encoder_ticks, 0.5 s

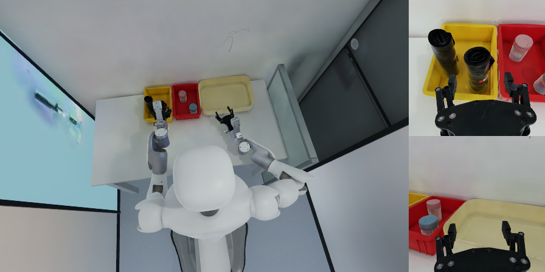R joints 27 51 -60 -101 44 -17 -28, 546 -149 158, 94 33 5, 33 -94 7, 70. L joints -20 6 12 -112 -29 63 34, 575 209 186, 89 9 -46, 10 -100 0, 70. Camera -38 6 1242, 37 -3 -93, -10 -99 -1
2358,2632,1366,895,2546,1856,1728,70,1816,2116,2184,778,1718,2769,2437,70

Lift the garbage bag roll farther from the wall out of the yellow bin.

2358,2632,1366,895,2546,1856,1728,70,1778,2163,2223,885,1675,2675,2437,70
